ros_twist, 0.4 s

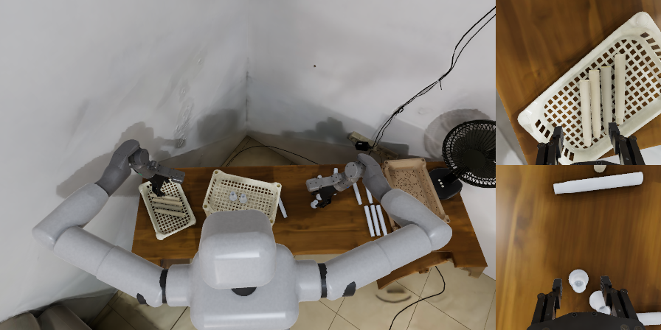R 359 -315 66, -7 42 -91, 98 19 1, 48. L 408 314 121, -3 -17 -98, -98 19 0, 55. Camera -84 2 1246, 46 -3 -89, -3 -100 1

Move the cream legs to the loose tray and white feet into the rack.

right_twist: {linear: {x: 0.000, y: 0.000, z: 0.001}, angular: {x: 0.01, y: -0.01, z: 0.01}}
right_gripper: {position: 0.048}
left_twist: {linear: {x: 0.000, y: 0.000, z: 0.000}, angular: {x: 0.00, y: 0.00, z: 0.00}}
left_gripper: {position: 0.056}
